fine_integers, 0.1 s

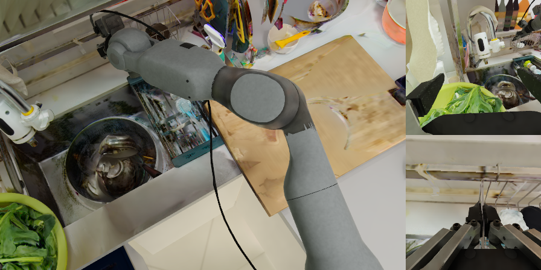R 864 -117 154, 71 1 -71, 3 -100 2, 5. L 416 322 319, 92 -27 -29, -28 -96 2, 100. Camera 143 -12 971, 36 -21 -91, -51 -86 0
86378,-11667,15406,28929,554,12025,511,41573,32216,31917,23595,-3214,17532,10037

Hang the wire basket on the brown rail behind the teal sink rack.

86398,-11685,15439,28924,548,12053,2446,41573,32216,31917,23595,-3214,17532,10040
